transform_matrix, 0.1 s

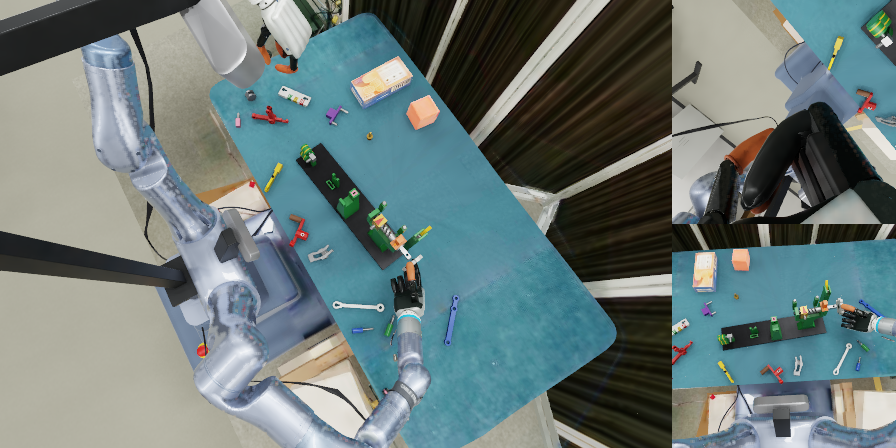R 425 -233 157, 73 60 34, 40 3 -92, 63, tips -43 83 126, -59 136 143, -43 77 79, -57 76 66, -73 78 56. L 334 305 401, -63 -4 -77, 58 -69 -44, 12, tips 11 97 114, 35 116 139, 30 83 80, 44 81 69, 59 84 56. Camera 197 -224 1051, 12 20 -97, 87 -50 0
right matrix: 0.558 0.398 0.728 0.425 -0.802 0.035 0.596 -0.233 0.212 -0.917 0.339 0.157; gripper: 0.063; thumb: -0.043 0.083 0.126; index: -0.059 0.136 0.143; middle: -0.043 0.077 0.079; ring: -0.057 0.076 0.066; little: -0.073 0.078 0.056
left matrix: 0.516 0.578 -0.633 0.334 0.725 -0.688 -0.037 0.305 -0.456 -0.440 -0.773 0.401; gripper: 0.012; thumb: 0.011 0.097 0.114; index: 0.035 0.116 0.139; middle: 0.030 0.083 0.080; ring: 0.044 0.081 0.069; little: 0.059 0.084 0.056

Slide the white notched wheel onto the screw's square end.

right matrix: 0.561 0.396 0.727 0.424 -0.798 0.025 0.602 -0.227 0.220 -0.918 0.330 0.158; gripper: 0.017; index: -0.059 0.135 0.143
left matrix: 0.516 0.577 -0.633 0.334 0.725 -0.688 -0.037 0.305 -0.457 -0.440 -0.773 0.401; gripper: 0.018; thumb: 0.011 0.098 0.113; index: 0.035 0.115 0.139
